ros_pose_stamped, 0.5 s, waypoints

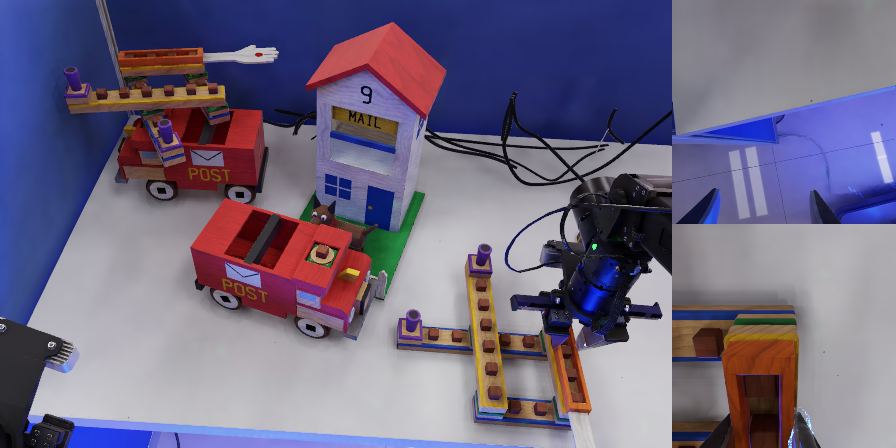R 394 -325 66, 1 1 -100, -10 -100 -1, 26. L 254 262 151, 58 -1 -82, -26 -95 -17, 44. Camera 8 -6 701, 68 -4 -73, -2 -100 3
right_pose: {position: {x: 0.3938, y: -0.3251, z: 0.0660}, orientation: {x: -0.999, y: 0.048, z: -0.002, w: 0.005}}
right_gripper: {position: 0.0255}
left_pose: {position: {x: 0.2537, y: 0.2623, z: 0.1513}, orientation: {x: -0.940, y: 0.154, z: -0.300, w: 0.044}}
left_gripper: {position: 0.0445}

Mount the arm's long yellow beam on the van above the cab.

right_pose: {position: {x: 0.3941, y: -0.3250, z: 0.0653}, orientation: {x: -0.999, y: 0.048, z: -0.002, w: 0.004}}
right_gripper: {position: 0.0392}
left_pose: {position: {x: 0.2529, y: 0.2624, z: 0.1509}, orientation: {x: -0.940, y: 0.155, z: -0.300, w: 0.044}}
left_gripper: {position: 0.0447}
